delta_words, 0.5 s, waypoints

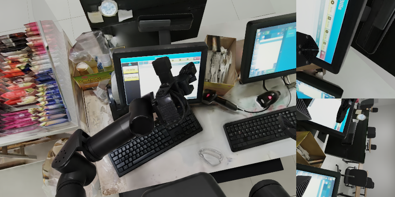R 453 750 198, -54 28 80, 82 -3 57, 103. L 162 830 359, 42 52 74, 81 -58 -6, 0. Camera 1145, 0 96 27, 100 0 0

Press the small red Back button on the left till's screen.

L right 26 down 1 away 8 tipaway 2 cw 1 tipleft 6
